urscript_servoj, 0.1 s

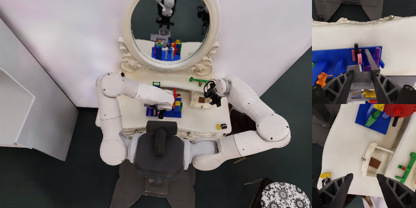R joints 77 -36 -83 -112 34 4 56, 387 -307 232, 19 10 -98, 94 28 21, 46. L joints -38 -80 37 -115 -10 2 -61, 341 13 154, 26 14 -95, 1 99 15, 30. Camera -199 12 1242, 47 2 -88, 6 -100 1
servoj([1.3432, -0.6233, -1.4467, -1.9533, 0.5935, 0.0770, 0.9825]) # right
rq_move(111) # right
servoj([-0.6571, -1.4035, 0.6376, -2.0136, -0.1752, 0.0363, -1.0589]) # left
rq_move(162) # left

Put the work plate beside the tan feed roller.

servoj([-0.6498, -1.4097, 0.6364, -1.9993, -0.1786, 0.0268, -1.0604]) # left
rq_move(255) # left
